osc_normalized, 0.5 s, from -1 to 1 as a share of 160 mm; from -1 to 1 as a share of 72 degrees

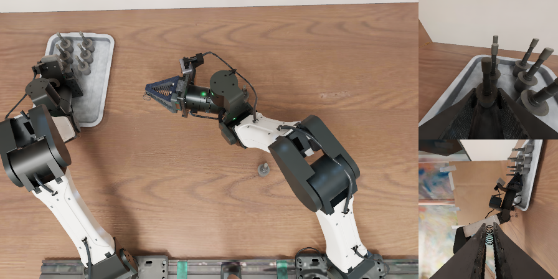R 395 177 178, 21 98 1, 0 1 -100, 15. L 546 467 27, 94 16 -31, 18 -98 1, 26. Camera 24 24 895, 33 3 -94, -1 -100 -3

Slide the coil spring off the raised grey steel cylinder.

[0.004, 0.001, 0.010, 0.001, -0.006, 0.002, 0.82, -0.020, -0.004, 0.120, 0.003, -0.003, 0.001, 0.20]
